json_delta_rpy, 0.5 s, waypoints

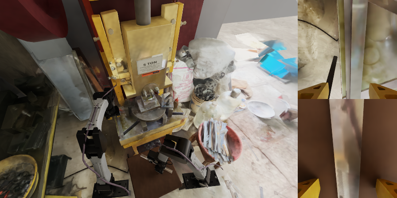R 124 -56 562, -1 -1 -100, 84 -53 0, 54. L 407 253 879, 8 -1 -100, 25 -97 3, 38. Camera -64 29 1603, 64 -4 -77, -9 -100 -3

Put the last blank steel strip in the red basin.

{"right": {"position": {"x": 2.3, "y": 3.8, "z": -4.0}, "rotation": {"roll": 0.0, "pitch": 0.1, "yaw": 0.0}, "grip": 0.12}, "left": {"position": {"x": -0.4, "y": 0.8, "z": -0.2}, "rotation": {"roll": -0.1, "pitch": 0.6, "yaw": 0.1}}}
